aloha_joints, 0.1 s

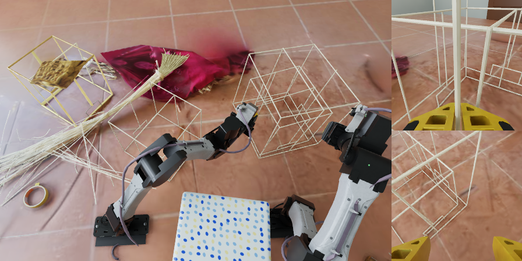R joints -30 48 75 -68 0 0, 186 -417 322, 66 -37 -65, -50 -87 0, 53. L joints -57 130 85 41 -12 -2, 379 -209 166, 71 -70 -8, -70 -71 1, 3. Camera -138 42 948, 49 -2 -87, -4 -100 0
[-0.997, 2.276, 1.481, 0.710, -0.212, -0.039, 0.03, -0.522, 0.829, 1.309, -1.191, 0.002, 0.000, 0.57]

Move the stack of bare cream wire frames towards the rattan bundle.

[-0.998, 2.194, 1.530, 0.627, -0.217, -0.052, 0.00, -0.522, 0.829, 1.309, -1.191, 0.002, 0.000, 0.56]
